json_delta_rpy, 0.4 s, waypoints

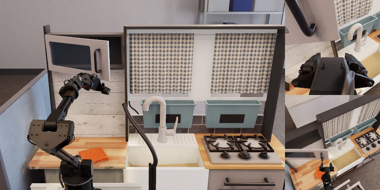R 233 -53 319, 83 -36 -44, -46 -87 -16, 48. Camera -771 -220 659, 94 1 -34, 1 -100 0

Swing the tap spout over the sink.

{"arm": {"position": {"x": 68.6, "y": -109.4, "z": -67.7}, "rotation": {"roll": 17.4, "pitch": 7.9, "yaw": -8.4}}}
